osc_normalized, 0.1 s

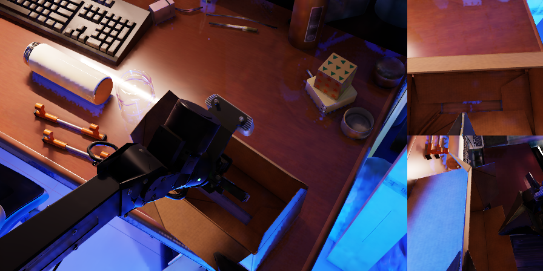R 225 -2 128, 87 49 -5, 13 -13 98, 3. L 370 0 171, 49 -40 -77, -64 -77 0, 0. Camera -5 6 874, 52 3 -86, 2 -100 -2

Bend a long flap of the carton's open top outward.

[0.000, 0.003, -0.018, -0.067, -0.079, -0.003, 1.00, 0.056, -0.060, 0.003, 0.000, 0.000, 0.000, 1.00]
